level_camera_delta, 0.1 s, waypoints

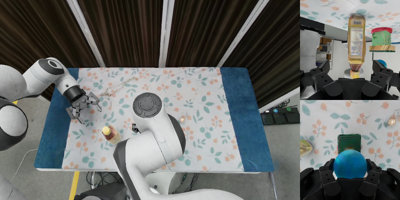R -13 677 139, 1 100 1, 100 -1 -2, 61. L -289 717 219, 62 27 -73, 75 5 66, 85. Camera 864, -2 92 39, 100 3 0

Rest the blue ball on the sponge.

R500522502499500501460 L500500500501500500500
